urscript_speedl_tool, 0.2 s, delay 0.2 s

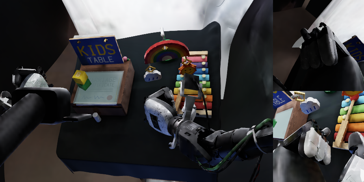R -36 680 424, 27 64 72, 93 0 -36, 46, tips 11 103 76, 11 31 82, 17 73 10, 36 72 1, 51 71 -11. L -501 581 492, -59 63 50, 64 -1 77, 72, tips 37 -119 76, 34 -21 80, 22 -73 14, 35 -72 0, 48 -70 -14. Camera 724, -18 80 57, 98 22 0

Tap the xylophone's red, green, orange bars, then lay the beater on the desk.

speedl(in_tool([-0.023, 0.002, 0.017, 0.00, 0.00, 0.00]), a=5) # right
rq_move(146) # right
set_thumb([0.000, 0.000, 0.000]) # right
set_index([0.000, 0.000, 0.000]) # right
set_middle([0.000, 0.000, 0.000]) # right
set_ring([0.000, 0.000, 0.000]) # right
set_little([0.000, 0.000, 0.000]) # right
speedl(in_tool([0.000, 0.000, 0.000, 0.00, 0.00, 0.00]), a=5) # left
rq_move(44) # left
set_thumb([0.000, 0.000, 0.000]) # left
set_index([0.000, 0.000, 0.000]) # left
set_middle([0.000, 0.000, 0.000]) # left
set_ring([0.000, 0.000, 0.000]) # left
set_little([0.000, 0.000, 0.000]) # left
